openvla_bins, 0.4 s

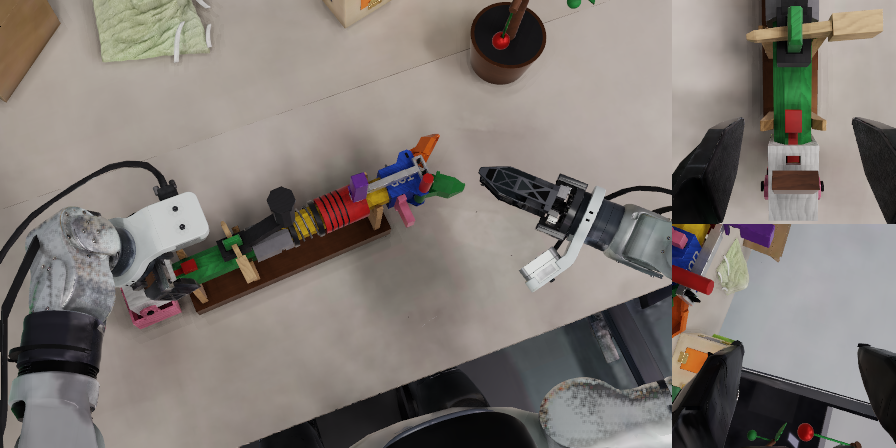R 161 -49 776, -89 -39 22, -22 -4 -97, 64. L -166 40 818, 39 12 91, 40 87 -28, 60. Camera 940, 0 -30 -96

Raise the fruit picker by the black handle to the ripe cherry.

128 128 128 128 128 128 206 150 118 124 151 179 112 192
